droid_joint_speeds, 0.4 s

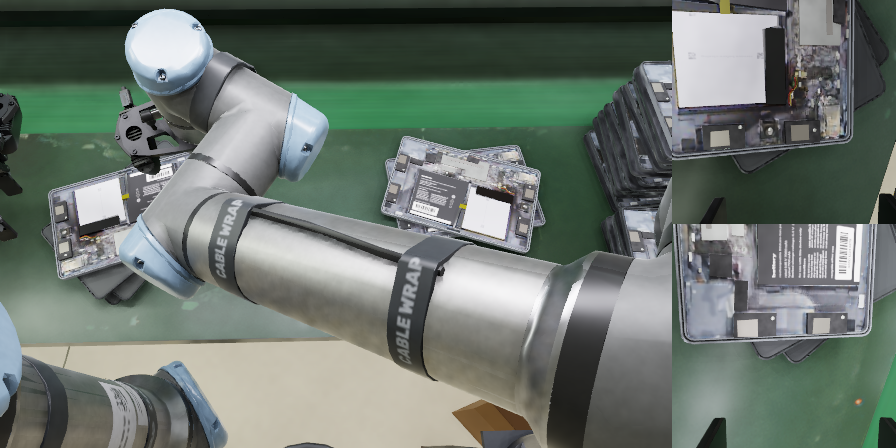R joints -30 -110 -99 -51 80 -49, 470 160 127, 23 7 -97, 92 30 24, 87. L joints -53 -91 -116 -77 95 109, 380 451 131, -23 -8 -97, -92 -30 25, 88. Camera 80 -4 747, 41 -2 -91, -2 -100 1

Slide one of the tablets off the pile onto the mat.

[0.01, -0.02, 0.01, 0.02, -0.01, -0.01, 0.01, 0.00, -0.02, 0.00, 0.02, 0.00, -0.01, 0.00]
